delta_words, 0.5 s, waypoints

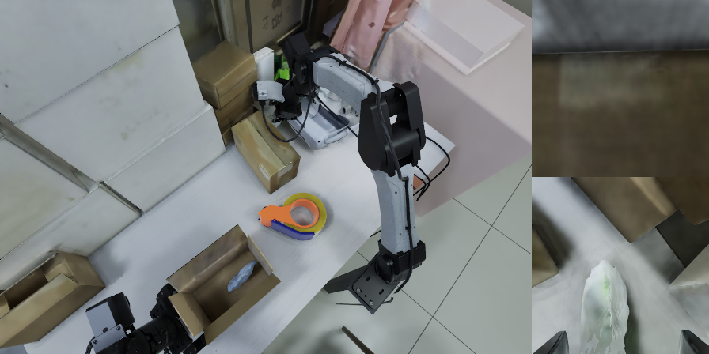R 21 689 519, -48 88 8, -11 -15 98, 53. L -144 694 -1, 56 70 44, -62 0 79, 95. Camera 750, 0 91 41, 100 0 0

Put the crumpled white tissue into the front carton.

R left 11 down 24 near 8 tipnear 1 ccw 1 tipright 1 open 1 L left 1 down 2 near 3 tipnear 1 close 7
